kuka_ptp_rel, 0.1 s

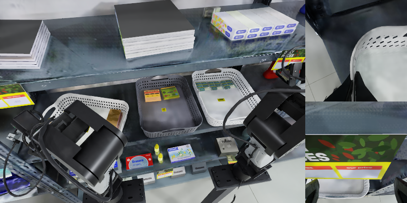R joints -73 66 78 -77 -54 -60, 192 -393 315, 85 0 -53, 0 -100 1, 98. L joints 51 77 33 -9 0 -20, 204 481 58, 38 47 -80, 90 -39 21, 3. Camera -176 124 662, 66 -10 -74, -16 -99 0

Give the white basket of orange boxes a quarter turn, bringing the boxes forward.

L: PTP_REL {A1 0.37, A2 0.72, A3 0.14, A4 0.91, A5 0.62, A6 0.79}
L: GRIP(0.9)
